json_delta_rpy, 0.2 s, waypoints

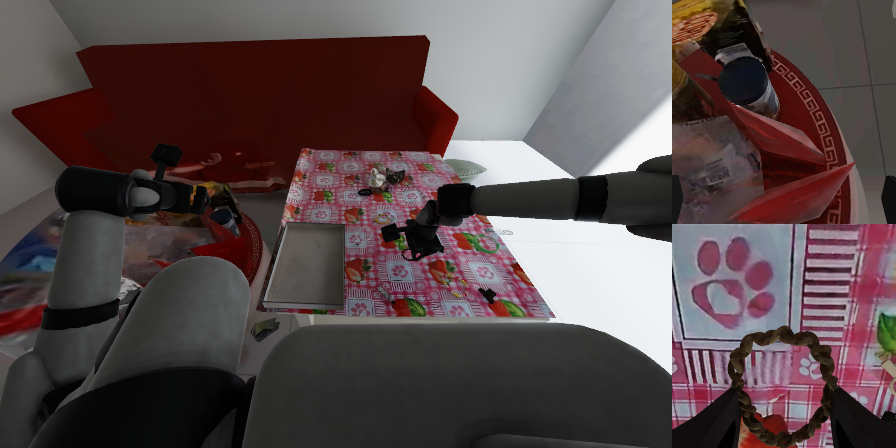R 417 -175 57, -1 -1 -100, 100 1 -1, 40. L 479 440 221, 75 11 -65, -2 -98 -19, 89. Base. Camera 64 58 544, 70 0 -72, -1 -100 0

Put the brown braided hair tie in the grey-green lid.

{"right": {"position": {"x": 7.7, "y": -0.4, "z": 14.1}, "rotation": {"roll": -0.2, "pitch": -1.2, "yaw": 0.0}, "grip": 0.38}, "left": {"position": {"x": 0.0, "y": 0.0, "z": -0.1}, "rotation": {"roll": -0.1, "pitch": 0.0, "yaw": -0.1}}, "base": {"forward": -0.1, "left": 0.0, "turn_left": 0.0}}
